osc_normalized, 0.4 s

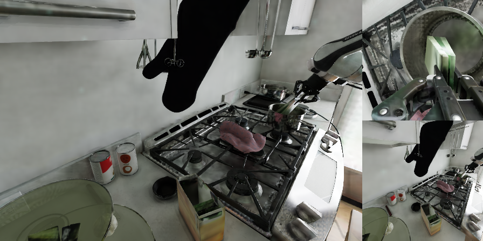R 483 -421 204, 50 -14 -85, -81 27 -52, 16. Camera 274 561 503, 65 -62 -43, -69 -72 -1

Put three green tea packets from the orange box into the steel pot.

[0.001, 0.000, -0.113, 0.000, 0.000, 0.000, 0.64]
